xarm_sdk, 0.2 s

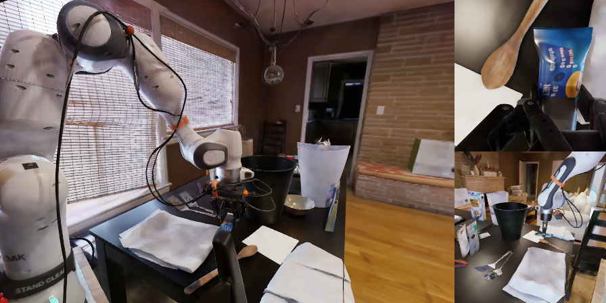R 489 -131 106, 0 -1 -100, -45 89 -1, 43. Camera -1 -580 522, 71 67 -22, 68 -73 1
arm.set_servo_cartesian([489.3, -131.2, 106.1, -179.4, -0.6, -153.2])
arm.set_gripper_position(416)

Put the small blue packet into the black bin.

arm.set_servo_cartesian([486.3, -128.8, 163.4, -179.7, 0.3, -154.2])
arm.set_gripper_position(32)
